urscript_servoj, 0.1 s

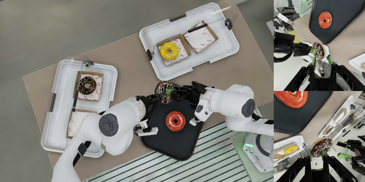R joints 31 -20 3 -157 -40 191 -97, 389 -34 187, 57 52 -64, -14 82 55, 37. L joints -84 -39 45 -146 16 151 137, 383 54 233, 21 -58 -79, 16 82 -55, 52. Camera 221 197 1299, 19 -8 -98, -38 -93 0
servoj([0.5495, -0.3492, 0.0531, -2.7466, -0.6990, 3.3351, -1.6937]) # right
rq_move(148) # right
servoj([-1.4681, -0.6847, 0.7779, -2.5521, 0.2733, 2.6290, 2.3980]) # left
rq_move(102) # left

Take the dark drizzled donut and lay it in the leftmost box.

servoj([0.5537, -0.3472, 0.0490, -2.7460, -0.6993, 3.3378, -1.6926]) # right
rq_move(255) # right
servoj([-1.5016, -0.6420, 0.8039, -2.5587, 0.2682, 2.6823, 2.3944]) # left
rq_move(104) # left
